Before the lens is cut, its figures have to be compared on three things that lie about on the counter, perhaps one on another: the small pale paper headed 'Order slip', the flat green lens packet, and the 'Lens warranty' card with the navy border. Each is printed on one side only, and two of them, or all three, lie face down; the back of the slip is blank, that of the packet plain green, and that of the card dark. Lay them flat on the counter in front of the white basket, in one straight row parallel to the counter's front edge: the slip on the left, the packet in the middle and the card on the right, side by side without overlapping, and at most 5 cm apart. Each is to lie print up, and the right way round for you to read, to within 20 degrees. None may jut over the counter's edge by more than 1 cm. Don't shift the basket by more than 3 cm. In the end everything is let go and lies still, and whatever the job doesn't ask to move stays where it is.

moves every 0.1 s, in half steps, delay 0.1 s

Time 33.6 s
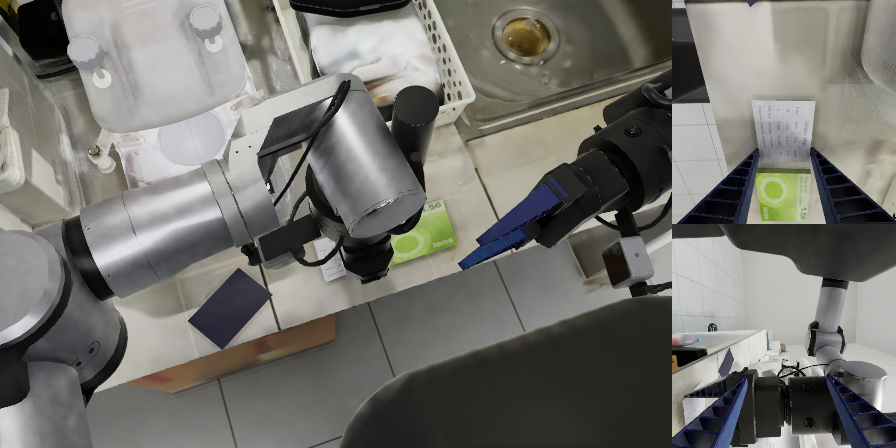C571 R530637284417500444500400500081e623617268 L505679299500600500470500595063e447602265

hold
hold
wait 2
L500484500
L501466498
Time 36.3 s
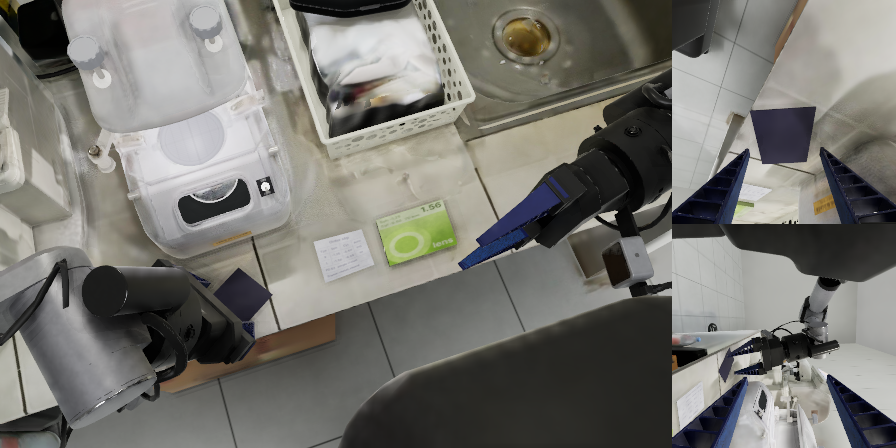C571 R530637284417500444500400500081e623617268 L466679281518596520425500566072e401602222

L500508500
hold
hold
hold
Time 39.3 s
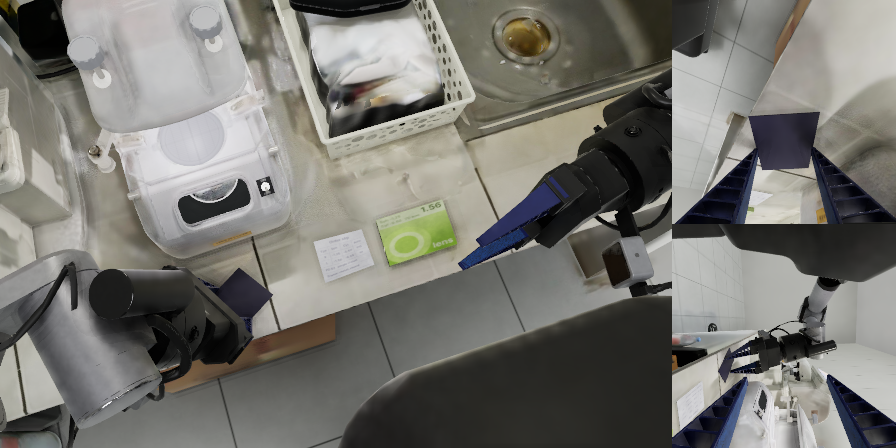C571 R530637284417500444500400500081e623617268 L466680282519596521426500567055e401603223

L497502497497500501504
L497502497
L497502497
L497502497
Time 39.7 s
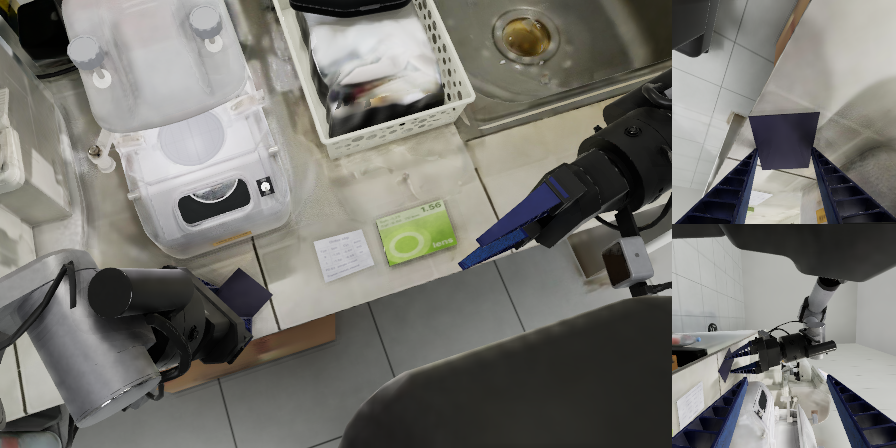C571 R530637284417500444500400500081e622618268 L466680282519596521426500567055e401602223

L497502497
L497502497
R498500506522502515500 L497480497
R497500510543504530500 L499460497
R495500517564508543500 L526430516505492489500
R492500520581510550500 L552416529510484480500
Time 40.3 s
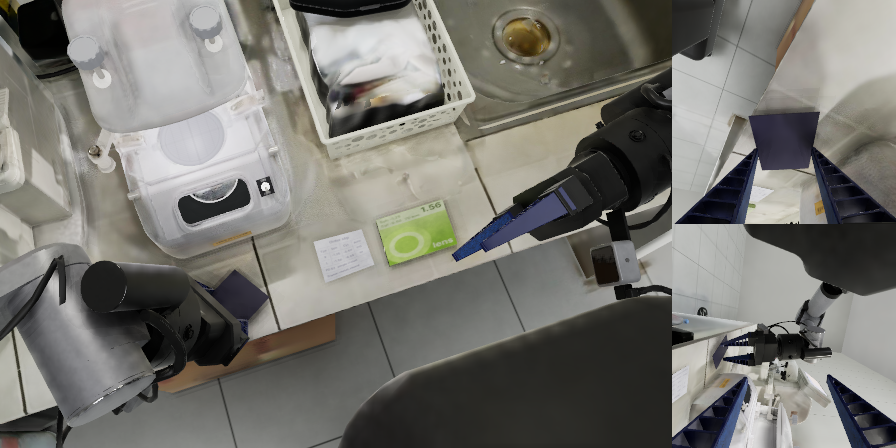C571 R529637286415500447523410463081e620623267 L468672282521595521422503563055e400600220

R491498522587510552500 L558428530513468458500
R491498522587510552500 L556446528515454438500
R493498523587510550500 L556456523507450429500e486534424
R493498523587510550500 L571450528502454425500e497554443
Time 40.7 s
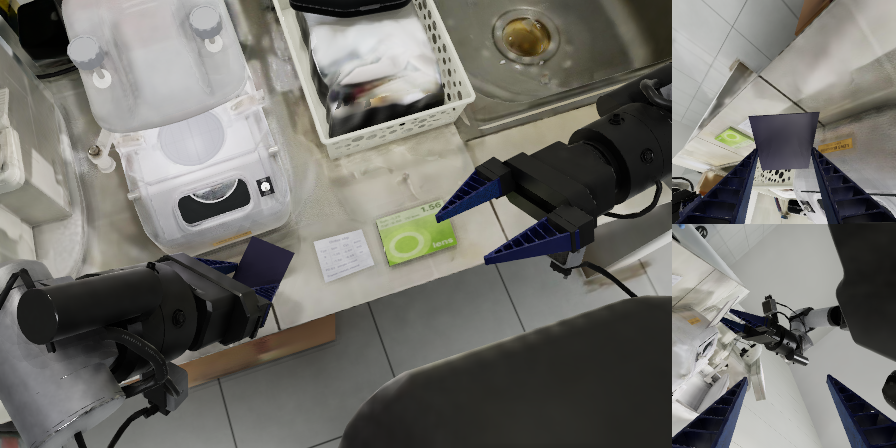C571 R527637290412501452543457421081e615630265 L479661287546580537414531541055e399601214

R491498522590510549500 L575444534497460422500
R490498524590510547500 L578444532495464421500
R491496522591510543500 L575444536489468419500
R491496522591512543500 L575444534488474417500
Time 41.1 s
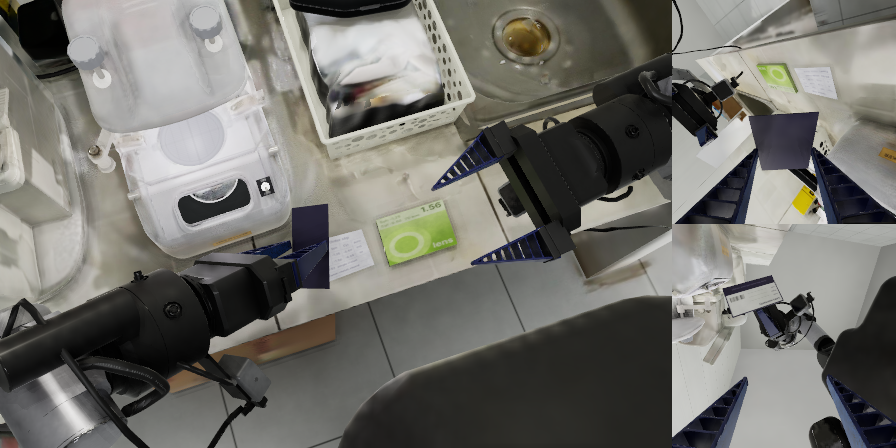C571 R526638294409500459540531413081e609636265 L496650294572547550438576517055e402616207

R491496522592510541500 L570444538484480416500e555608490
R491496522593510539500e489504507 L570446536482488415500e573612495
R491494522595510538500e496500505 L552456535485492433500
R492498520594510533500 L538468526487496448500
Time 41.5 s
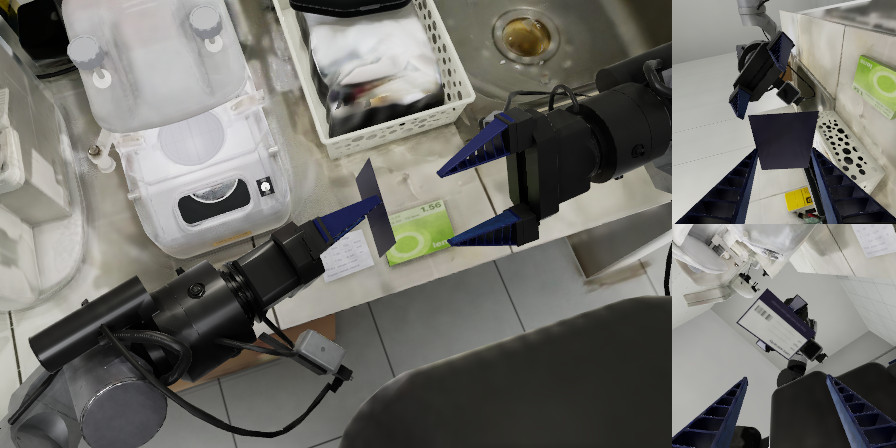C571 R524638298406500465516588456081e605639265 L511639301584508554488599503055e413634205

R490496518580508527500 L516482515494498473500
R493494515564506522500 L500496508498498493500
R498496508534502513500 L494498505
R499498502510500503500e508494502 L497496503
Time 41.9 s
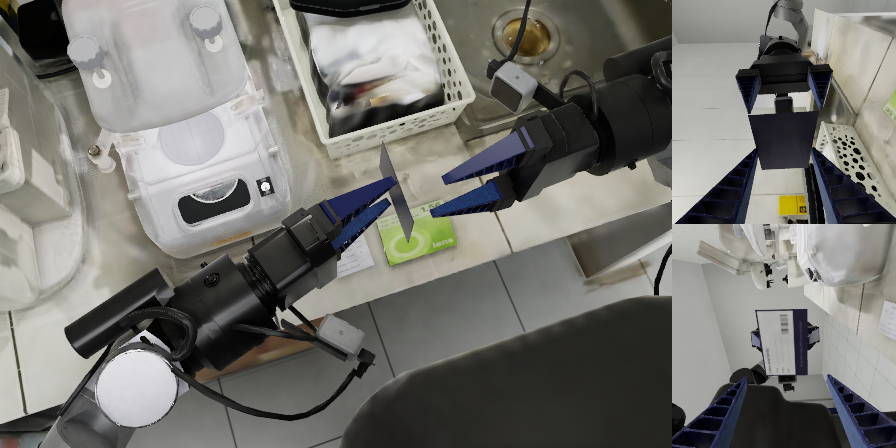C571 R523637301405500469500600499081e604640265 L513638302584500554500600499055e420642205

Re510492501 L497496503
L497494501
L499496502
L499496502
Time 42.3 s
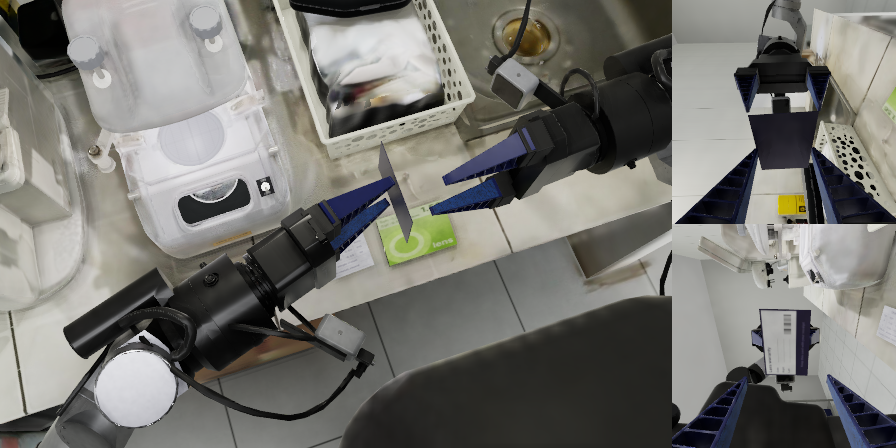C571 R522637301405500469500600500081e604640265 L513638302584501554499600499055e420641205

L499494504
L497494503
L497494503
L499494504
L499494502
L497494501
L497494503
R487500496 L499494504
R475500492 L499496502
R462502486 L497494501
R457504485 L497494501
R464504487e497504495 L499494504
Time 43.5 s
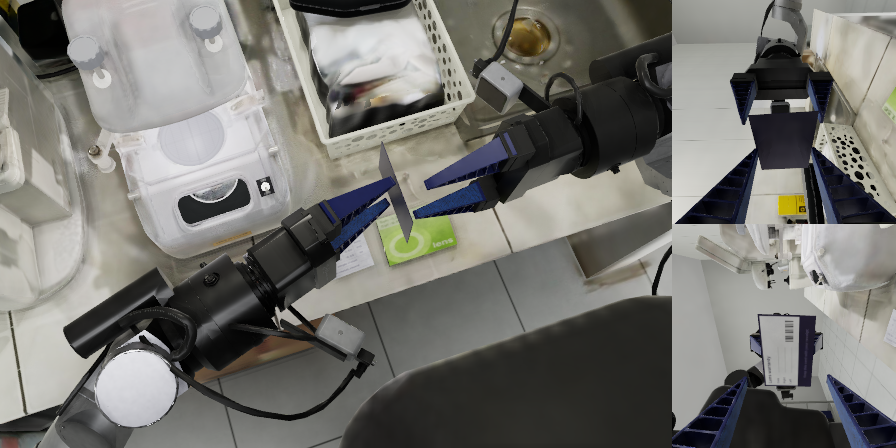C571 R516637299405500469500600500081e603641264 L513638302584501554500600499055e420641205

R474502490e501500498 L499494504
R487500494500500500494 L497496501
R497500497500500500494 L497496501
R500502500498500499488 L497494503
